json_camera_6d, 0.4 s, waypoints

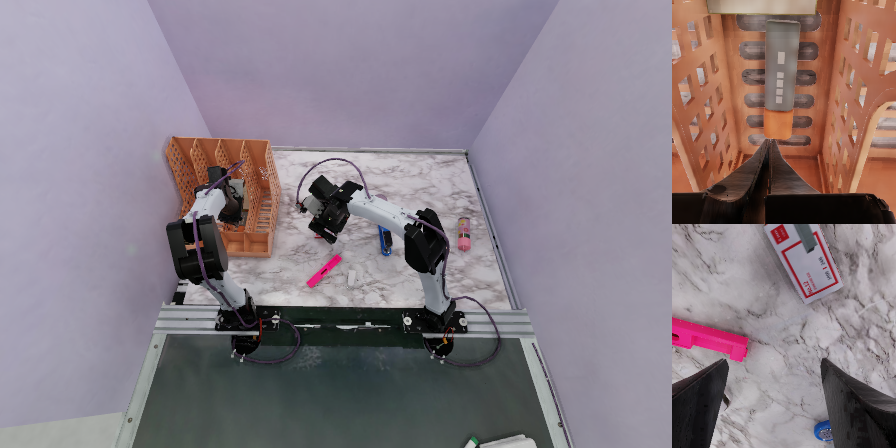R -10 34 965, -28 39 88, 44 -76 48, 65. L -364 -7 1015, -5 18 98, 100 5 4, 0. Camera 939, 2 -50 -86
{"right": {"position": [-0.010, 0.034, 0.965], "rotation": [-0.851, -0.523, -0.044, 0.441, -0.758, 0.479], "gripper": 0.065}, "left": {"position": [-0.364, -0.007, 1.015], "rotation": [0.044, -0.982, 0.186, 0.998, 0.053, 0.043], "gripper": 0.000}}

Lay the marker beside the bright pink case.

{"right": {"position": [-0.035, -0.002, 0.971], "rotation": [-0.931, -0.214, -0.294, 0.041, -0.865, 0.500], "gripper": 0.072}, "left": {"position": [-0.363, -0.010, 1.016], "rotation": [0.045, -0.984, 0.174, 0.998, 0.053, 0.045], "gripper": 0.015}}
